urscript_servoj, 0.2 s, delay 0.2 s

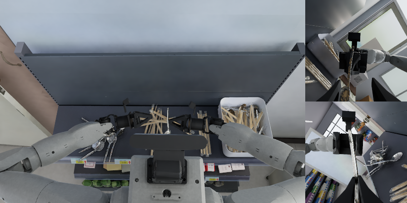R joints -39 -60 76 110 -97 -10 36, 425 -35 223, 10 99 0, 62 -6 -78, 5. L joints 40 65 -78 -111 106 6 41, 436 67 251, 16 -98 12, -57 0 82, 44. Camera -48 19 1330, 46 3 -89, 2 -100 -2
servoj([-0.6863, -1.0552, 1.3345, 1.9264, -1.6995, -0.1729, 0.6227]) # right
rq_move(241) # right
servoj([0.7012, 1.1399, -1.3542, -1.9390, 1.8520, 0.1072, 0.7164]) # left
rq_move(131) # left

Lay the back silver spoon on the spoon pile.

servoj([-0.6567, -1.0229, 1.3326, 1.9373, -1.7477, -0.1284, 0.6071]) # right
rq_move(255) # right
rq_move(129) # left
